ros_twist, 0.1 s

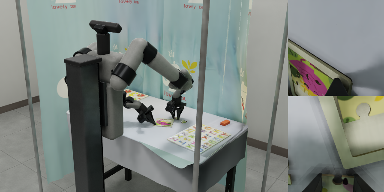R 471 -83 14, -1 0 -100, -17 98 0, 27. L 326 -35 13, 37 -55 -74, -40 63 -67, 0. Camera -1057 -1129 822, 72 61 -34, 65 -76 0

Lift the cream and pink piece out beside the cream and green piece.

right_twist: {linear: {x: 0.009, y: -0.003, z: -0.017}, angular: {x: 0.00, y: 0.00, z: 0.00}}
right_gripper: {position: 0.042}
left_twist: {linear: {x: 0.000, y: 0.000, z: 0.000}, angular: {x: 0.00, y: 0.00, z: 0.00}}
left_gripper: {position: 0.000}
